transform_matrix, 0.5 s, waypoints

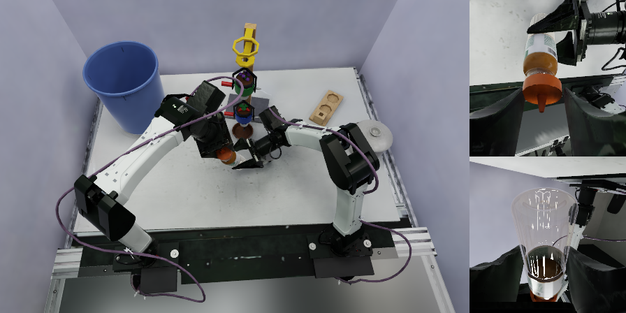R 269 22 124, -24 85 -46, -92 -35 -16, 51. L 247 50 231, 27 -32 -91, 17 -91 37, 48. Camera -158 35 957, 47 -2 -88, -5 -100 0
right matrix: 0.301 -0.922 -0.245 0.269 -0.383 -0.352 0.854 0.022 -0.873 -0.163 -0.459 0.124; gripper: 0.051
left matrix: 0.947 0.168 0.274 0.247 0.254 -0.913 -0.319 0.050 0.196 0.371 -0.908 0.231; gripper: 0.048

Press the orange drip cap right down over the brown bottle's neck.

right matrix: 0.293 -0.924 -0.247 0.269 -0.365 -0.347 0.864 0.024 -0.884 -0.163 -0.438 0.128; gripper: 0.010
left matrix: 0.949 0.174 0.265 0.249 0.250 -0.924 -0.288 0.047 0.194 0.339 -0.920 0.213; gripper: 0.004
